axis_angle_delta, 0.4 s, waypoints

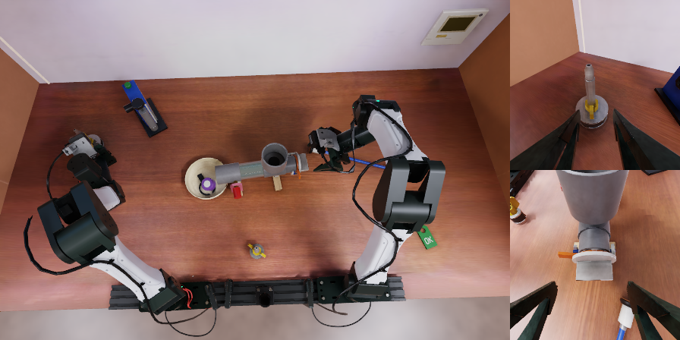R 368 -165 114, -9 72 -69, 99 11 -1, 79. L 447 526 86, 82 48 -30, 51 -86 2, 41. Camera 37 15 903, 35 0 -94, -4 -100 -1

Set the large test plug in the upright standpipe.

right position: 0.2 -0.4 0.0; rotation: -0.69 -0.61 0.38 0.9; gripper: 8.0
left position: 0.5 1.0 1.4; rotation: 0.59 -0.47 0.65 3.1; gripper: 4.0
